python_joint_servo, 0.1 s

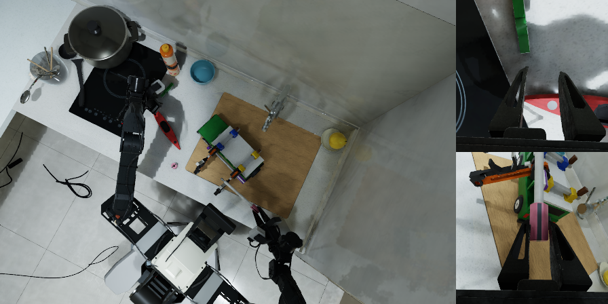R joints 29 74 -31 -37 33 -65, 298 -95 194, 34 88 -33, 84 -13 52, 18. L joints 41 102 -69 7 -35 32, 385 531 54, 46 -4 -89, -13 -99 -3, 30. Camera 237 8 1458, 12 10 -99, 65 -76 1
right.servo_j([0.509, 1.294, -0.536, -0.646, 0.569, -1.143])
right.gripper.move(0.018)
left.servo_j([0.718, 1.775, -1.199, 0.117, -0.609, 0.566])
left.gripper.move(0.030)

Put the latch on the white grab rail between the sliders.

right.gripper.move(0.000)
left.servo_j([0.722, 1.791, -1.214, 0.108, -0.603, 0.522])
left.gripper.move(0.029)
